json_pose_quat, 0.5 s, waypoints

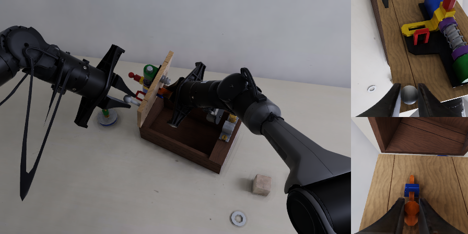R 450 40 187, 41 69 -59, -91 25 -34, 13. L 349 111 270, 35 -53 -77, 77 -31 56, 18. Camera 9 -63 697, 59 12 -80, 20 -98 0
{"right": {"position": [0.450, 0.040, 0.187], "rotation": [0.431, -0.599, 0.662, 0.132], "gripper": 0.013}, "left": {"position": [0.349, 0.111, 0.270], "rotation": [0.337, 0.809, 0.482, 0.014], "gripper": 0.018}}

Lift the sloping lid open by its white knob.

{"right": {"position": [0.456, 0.043, 0.178], "rotation": [0.415, -0.586, 0.687, 0.110], "gripper": 0.000}, "left": {"position": [0.349, 0.112, 0.270], "rotation": [0.334, 0.810, 0.482, 0.015], "gripper": 0.013}}
